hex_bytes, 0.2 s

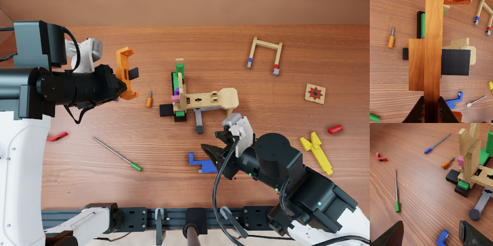R 67 546 131, -68 52 52, 71 27 65, 51. L -150 478 244, 44 79 42, 86 -50 6, 12. Camera 787, 0 95 31, 100 0 0

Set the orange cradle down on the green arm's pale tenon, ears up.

8928507E87FE67890B7287698D187D6DB7CA948FFF
